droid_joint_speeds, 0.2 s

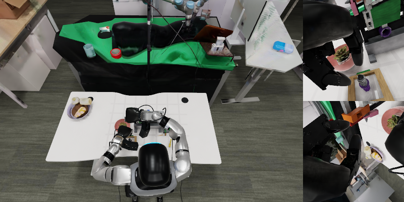R joints -81 -18 57 29 -52 -31 8, 355 96 250, 55 0 -83, -13 99 -8, 20, tips -8 74 127, 1 103 125, -44 50 62. L joints -15 46 -36 -4 46 9 -9, 293 149 74, 0 0 -100, -76 64 0, 30, tips -15 -68 126, -15 -109 125, -52 -47 58. Camera -146 11 1138, 57 -3 -82, -7 -100 -1

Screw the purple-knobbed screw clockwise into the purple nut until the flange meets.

[0.00, 0.00, 0.00, 0.00, 0.00, 0.00, 0.00, 0.74, 0.000, 0.000, 0.000, 0.000, 0.000, 0.000, 0.000, 0.000, 0.000, 0.00, 0.01, 0.01, 0.01, 0.00, -0.01, 0.00, 0.73, 0.000, 0.000, 0.000, 0.000, 0.000, 0.000, 0.000, 0.000, 0.000]
